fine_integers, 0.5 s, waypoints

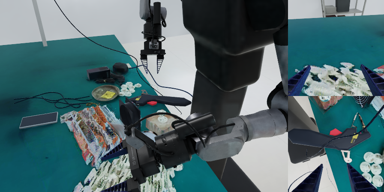R 109 -316 128, 15 48 -86, 95 -31 -1, 51. L 442 210 125, 95 -16 -28, -17 -99 1, 103. Camera 465 609 611, -27 -80 -53, -95 32 0
10895,-31646,12811,-22402,-16189,-5940,5075,44198,20973,12513,24218,-1891,18130,10340

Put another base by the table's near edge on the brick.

14737,-41798,5277,-25057,-13127,-6613,5080,44198,20973,12513,24218,-1891,18130,10340
